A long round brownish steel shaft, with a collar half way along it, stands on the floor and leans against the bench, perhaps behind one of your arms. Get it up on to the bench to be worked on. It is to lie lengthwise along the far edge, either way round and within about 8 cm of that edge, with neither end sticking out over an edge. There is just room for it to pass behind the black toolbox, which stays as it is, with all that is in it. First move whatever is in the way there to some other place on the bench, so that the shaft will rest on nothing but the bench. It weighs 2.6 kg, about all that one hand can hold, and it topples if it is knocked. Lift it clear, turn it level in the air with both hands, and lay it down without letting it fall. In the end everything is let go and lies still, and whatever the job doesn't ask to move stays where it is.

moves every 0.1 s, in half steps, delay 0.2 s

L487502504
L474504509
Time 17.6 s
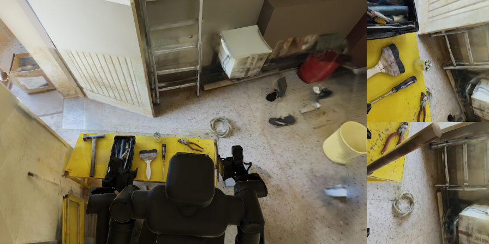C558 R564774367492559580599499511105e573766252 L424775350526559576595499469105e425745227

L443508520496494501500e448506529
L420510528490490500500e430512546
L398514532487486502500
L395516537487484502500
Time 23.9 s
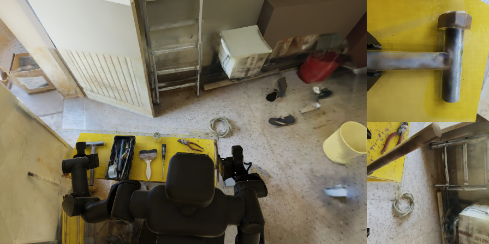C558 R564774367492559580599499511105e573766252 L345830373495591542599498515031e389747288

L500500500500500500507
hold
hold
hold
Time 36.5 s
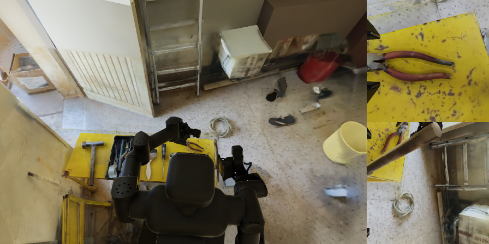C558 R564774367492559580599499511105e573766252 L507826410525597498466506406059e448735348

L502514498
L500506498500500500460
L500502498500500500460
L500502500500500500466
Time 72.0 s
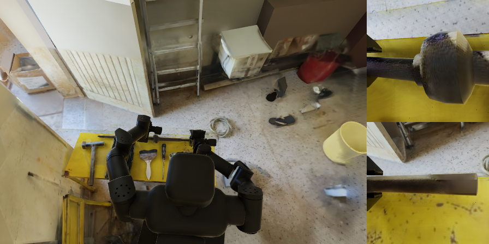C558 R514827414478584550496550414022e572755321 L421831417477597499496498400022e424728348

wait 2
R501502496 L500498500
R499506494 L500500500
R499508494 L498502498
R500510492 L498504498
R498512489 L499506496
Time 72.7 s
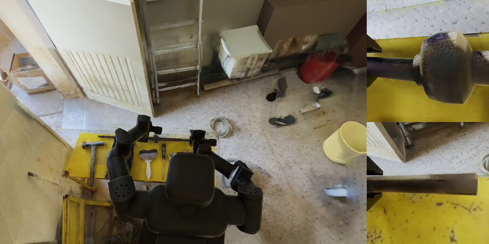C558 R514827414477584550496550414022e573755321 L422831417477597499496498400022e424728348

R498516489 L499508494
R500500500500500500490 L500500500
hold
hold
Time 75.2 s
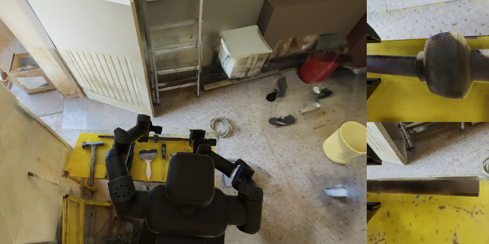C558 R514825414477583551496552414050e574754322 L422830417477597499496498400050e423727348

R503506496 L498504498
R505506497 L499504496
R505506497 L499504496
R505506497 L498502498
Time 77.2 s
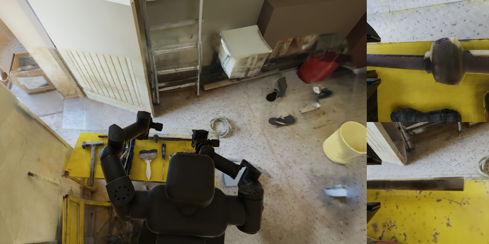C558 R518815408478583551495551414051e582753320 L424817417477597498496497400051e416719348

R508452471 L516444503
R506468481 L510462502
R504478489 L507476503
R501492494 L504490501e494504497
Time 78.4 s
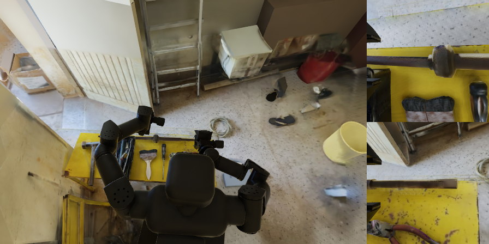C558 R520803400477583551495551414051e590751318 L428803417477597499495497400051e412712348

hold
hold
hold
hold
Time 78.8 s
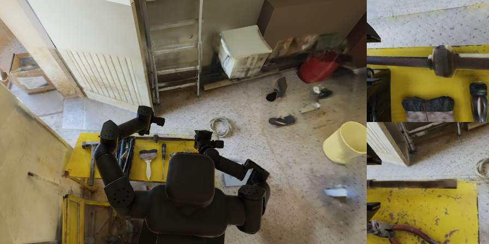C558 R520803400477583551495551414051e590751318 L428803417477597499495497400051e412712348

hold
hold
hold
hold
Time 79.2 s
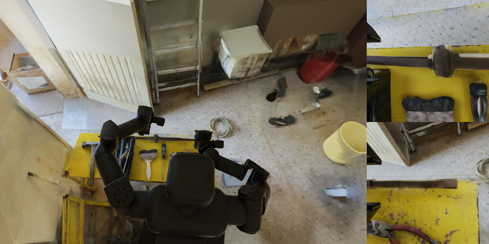C558 R520803400477583551495551414051e590751318 L428803417477597499495497400051e412712348

done
